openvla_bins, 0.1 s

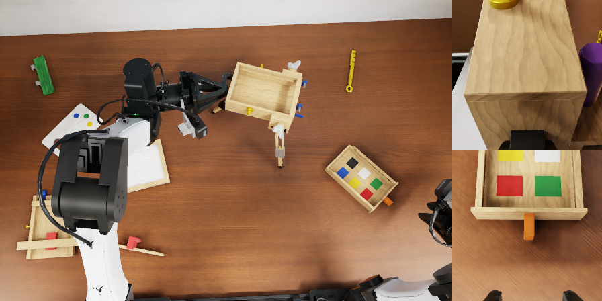R 433 132 800, -44 -16 88, 73 -64 25, 29. L -7 -134 838, 98 -15 10, -3 38 93, 14. Camera 896, 0 -37 -93

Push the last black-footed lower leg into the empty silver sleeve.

128 128 128 128 128 128 80 128 129 131 129 128 129 0
